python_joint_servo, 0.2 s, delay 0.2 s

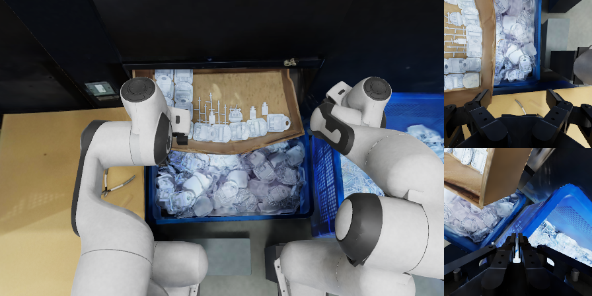R joints -4 -6 -11 -148 -1 151 -99, 467 -341 624, 17 -3 -99, 62 -77 13, 4. L joints 1 -41 0 -153 -1 111 45, 327 220 756, -1 -1 -100, -100 -1 1, 85. Camera 3 51 1622, 35 1 -94, 0 -100 -1
right.servo_j([-0.074, -0.110, -0.192, -2.576, -0.013, 2.637, -1.720])
right.gripper.move(0.004)
left.servo_j([0.010, -0.720, -0.007, -2.672, -0.014, 1.946, 0.791])
left.gripper.move(0.085)

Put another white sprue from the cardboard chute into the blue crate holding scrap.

right.servo_j([-0.180, 0.058, -0.287, -2.408, 0.037, 2.605, -1.526])
right.gripper.move(0.000)
